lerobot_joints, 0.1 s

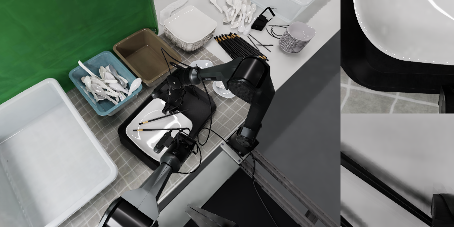R joints 15 104 -57 11 47 -2, 294 -188 25, -3 12 -99, 17 -98 -12, 22. L joints -73 115 -76 1 55 -84, 115 -63 29, 1 -1 -100, 18 -98 1, 0. Camera 34 60 774, 31 -28 -91, -66 -75 0
{"right_j1.pos": 14.8, "right_j2.pos": 104.1, "right_j3.pos": -57.3, "right_j4.pos": 10.5, "right_j5.pos": 46.7, "right_j6.pos": -2.1, "right_grip.pos": 22, "left_j1.pos": -73.2, "left_j2.pos": 115.0, "left_j3.pos": -76.1, "left_j4.pos": 1.1, "left_j5.pos": 54.7, "left_j6.pos": -83.5, "left_grip.pos": 0}

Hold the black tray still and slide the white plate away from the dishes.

{"right_j1.pos": 14.9, "right_j2.pos": 103.5, "right_j3.pos": -57.2, "right_j4.pos": 11.3, "right_j5.pos": 46.3, "right_j6.pos": -2.5, "right_grip.pos": 22, "left_j1.pos": -73.2, "left_j2.pos": 115.9, "left_j3.pos": -74.6, "left_j4.pos": 1.1, "left_j5.pos": 51.8, "left_j6.pos": -83.2, "left_grip.pos": 0}
